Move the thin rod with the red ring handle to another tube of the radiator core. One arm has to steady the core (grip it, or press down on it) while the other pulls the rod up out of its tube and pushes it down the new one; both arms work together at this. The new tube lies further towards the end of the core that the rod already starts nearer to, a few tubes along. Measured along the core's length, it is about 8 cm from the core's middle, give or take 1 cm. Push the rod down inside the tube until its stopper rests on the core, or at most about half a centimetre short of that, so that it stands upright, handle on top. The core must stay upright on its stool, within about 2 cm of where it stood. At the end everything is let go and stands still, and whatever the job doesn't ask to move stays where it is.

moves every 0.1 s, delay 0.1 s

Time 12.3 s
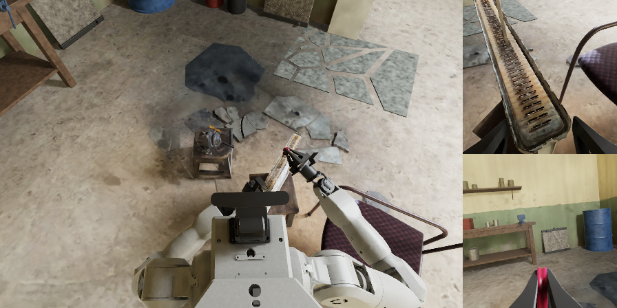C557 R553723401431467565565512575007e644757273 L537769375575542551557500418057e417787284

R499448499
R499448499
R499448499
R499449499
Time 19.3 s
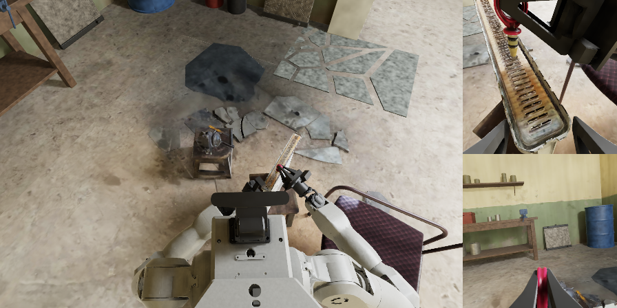C557 R548750394431467564565510576007e638763263 L537769375575542551557500418057e417787284

R500505500
R500503500
hold
hold
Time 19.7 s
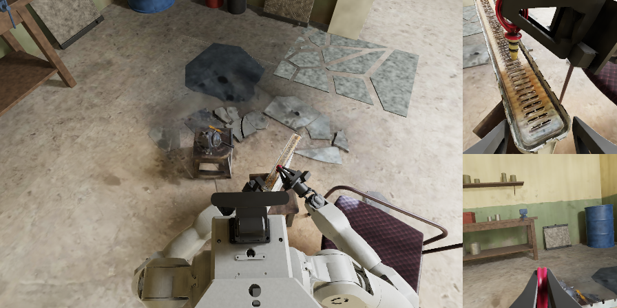C557 R548752394431467564565510576007e637764263 L537769375575542551557500418057e417787284

R500501500500500501540 L500500500500500500534
R500501500500500501540 L500500500500500500534
R500500500500500500539 L500500500500500500524
R500500500500499500519 L500500500500500500506
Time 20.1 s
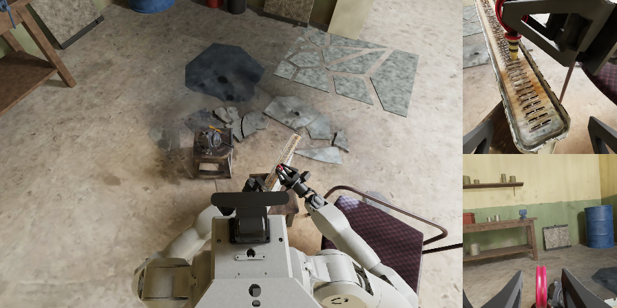C557 R548752394431466564565511575047e637764263 L537769375575542551557500418089e417787284

R500499500500499500506
hold
hold
hold
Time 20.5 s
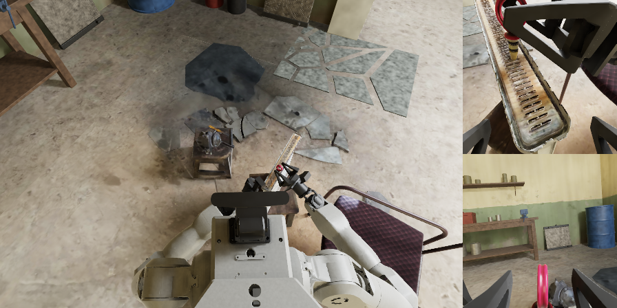C557 R548752393430466563564510576053e637764263 L537769375575542551557500418090e417787284

hold
hold
R505500495 L500492500
R510500490 L500484500
R518501483 L499473501
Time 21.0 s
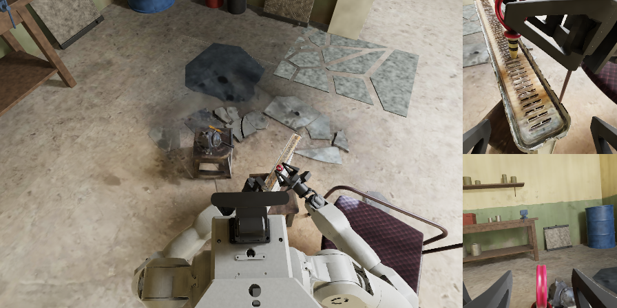C557 R550752393431466564564511576053e638762261 L536768375574543551557500418090e418787286

R519503480 L500468503e500497522
R515503483 L501471503e498495523
R511504485 L497477505
R509502487 L493485506
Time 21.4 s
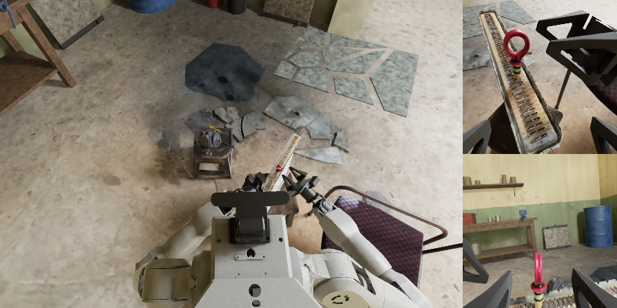C557 R557752386431466564564511576053e643756255 L536757376575542551556500417090e418786291

R509500489 L493490505
R507502491 L495491504e486490518
R505501493 L497491503e483488520
R504500495 L494491505
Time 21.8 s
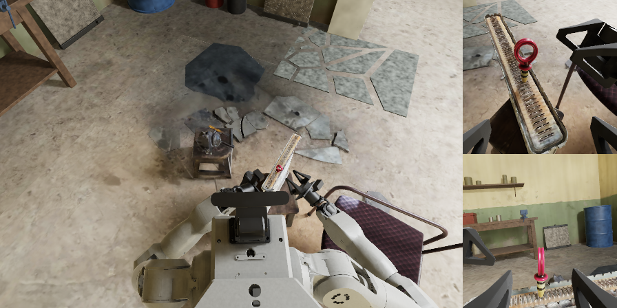C557 R560753383431467564564511576053e645753252 L535755376575543550556498417090e415784294

R504499496 L492492507
R503500495 L494495505e485489514
R503500495 L496495503e481486517
R501500497 L495495505
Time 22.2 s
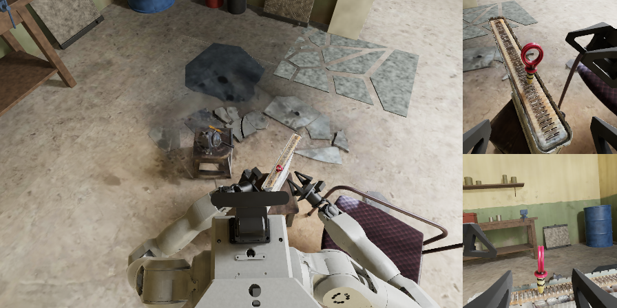C557 R562753382431466564564511576053e646751251 L533754376576543549555497417090e410781298

L495494507
L500497501
L502499499
L501498500
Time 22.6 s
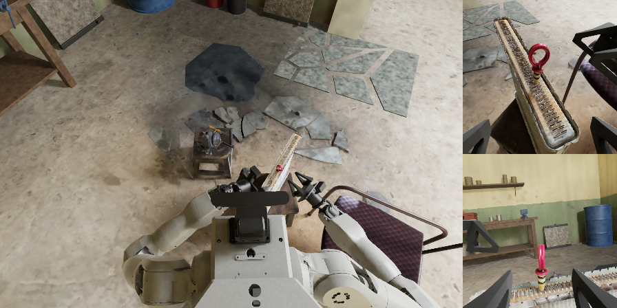C557 R562753382431467564564511576053e646751250 L531753379574543551557500418090e407778301

hold
L501498501
L501498501
hold
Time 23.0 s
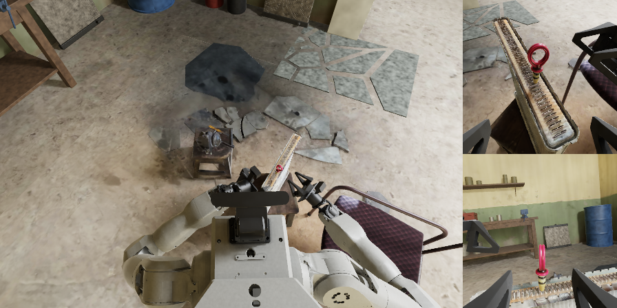C557 R562753382431467564564511576053e646751250 L531753379574543551557500418090e407778301

hold
hold
hold
hold
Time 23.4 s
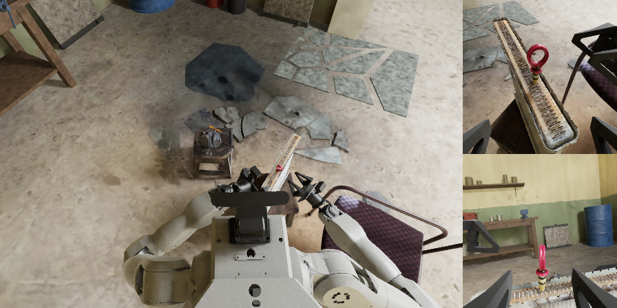C557 R562752382431467564564511576053e646751250 L531753379575542551557500418090e407778301

hold
hold
hold
hold
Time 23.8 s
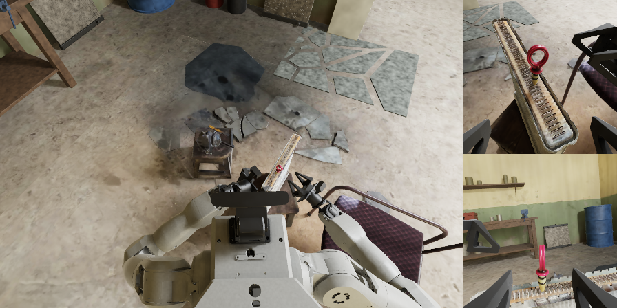C557 R562752382431467564564511576053e646751250 L531753379575542551557500418090e407778301

done
